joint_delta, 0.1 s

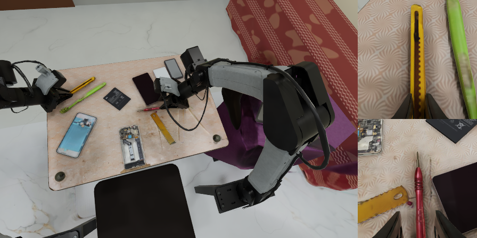R joints 14 116 72 -32 -44 -68, 365 -104 48, 2 71 -70, 100 -4 -1, 30. L joints 2 127 80 -16 38 52, 487 226 15, 38 -60 -70, -86 -52 -2, 13. Camera 91 -22 614, 33 -21 -92, -25 -96 12

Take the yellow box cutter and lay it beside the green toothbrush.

R499524481546487490499 L498502506487497500487
